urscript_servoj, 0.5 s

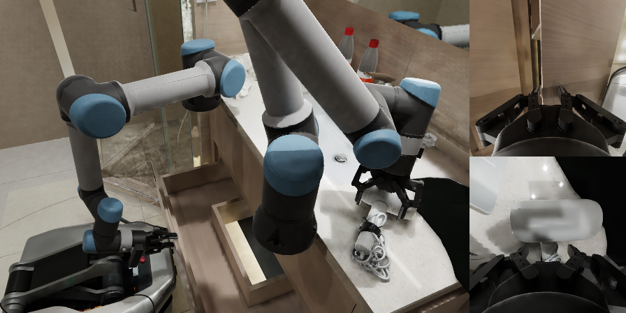R joints -211 -108 155 -133 -107 -64, 218 -387 672, -21 -21 -95, 56 -83 6, 85. L joints -342 -4 87 -109 -74 -82, -235 40 235, 90 -1 -44, -44 1 -90, 40. Camera -293 -744 1270, 29 71 -64, 93 -37 0
servoj([-3.6894, -1.8844, 2.7069, -2.3136, -1.8652, -1.1247]) # right
rq_move(0) # right
servoj([-5.9718, -0.0780, 1.5106, -1.9021, -1.2841, -1.4283]) # left
rq_move(135) # left

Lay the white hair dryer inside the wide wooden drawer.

rq_move(174) # right
servoj([-5.9719, -0.0762, 1.5048, -1.8987, -1.2842, -1.4284]) # left
rq_move(1) # left
